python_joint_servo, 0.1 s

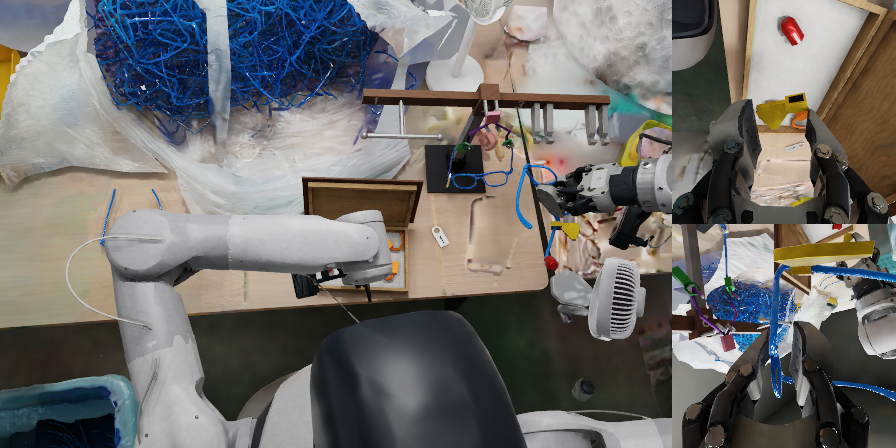R joints -103 27 115 -94 -133 41 -69, 402 -277 323, 21 66 -72, -86 48 19, 17. L joints 2 -69 0 -111 -170 -13 88, 337 25 106, 17 4 -98, 95 26 18, 41. Camera 45 54 1144, 34 0 -94, 2 -100 0
right.servo_j([-1.792, 0.465, 2.002, -1.647, -2.316, 0.714, -1.212])
right.gripper.move(0.017)
left.servo_j([0.030, -1.208, 0.004, -1.934, -2.962, -0.232, 1.528])
left.gripper.move(0.041)

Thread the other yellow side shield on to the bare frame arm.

right.gripper.move(0.000)
left.servo_j([0.026, -1.076, 0.009, -2.028, -2.954, -0.177, 1.516])
left.gripper.move(0.038)
